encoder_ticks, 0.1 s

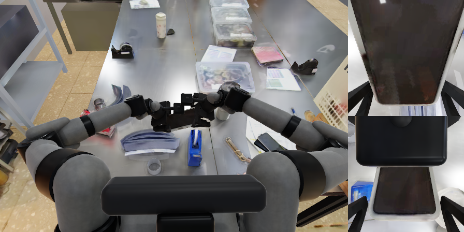R joints -45 58 -46 -125 10 40 -53, 459 -79 220, 19 44 -87, 98 -2 21, 89. L joints -50 40 -58 -109 6 38 -48, 475 23 156, 17 -44 -88, -98 2 -20, 79. Camera -82 19 851, 65 -2 -76, -1 -100 2
1530,2709,1527,624,2165,2507,1445,89,1483,2507,1384,812,2114,2481,1507,79

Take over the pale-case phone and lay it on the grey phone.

1534,2703,1525,630,2160,2502,1446,90,1483,2507,1384,812,2114,2481,1507,39
